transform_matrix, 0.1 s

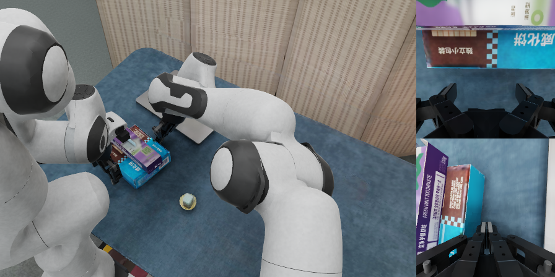R 435 357 31, -35 30 -89, 93 -4 -37, 1. L 241 405 39, -5 2 -100, -15 -99 -1, 84. Camera -62 -162 943, 51 34 -79, 56 -83 0
right matrix: 0.146 0.927 -0.346 0.435 0.954 -0.039 0.298 0.357 0.263 -0.374 -0.889 0.031; gripper: 0.001
left matrix: 0.988 -0.147 -0.046 0.241 -0.146 -0.989 0.018 0.405 -0.048 -0.011 -0.999 0.039; gripper: 0.084

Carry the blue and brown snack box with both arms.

right matrix: 0.147 0.925 -0.350 0.425 0.951 -0.035 0.307 0.364 0.271 -0.378 -0.885 0.027; gripper: 0.000
left matrix: 0.989 -0.145 -0.004 0.259 -0.145 -0.989 0.001 0.394 -0.004 -0.001 -1.000 0.033; gripper: 0.085
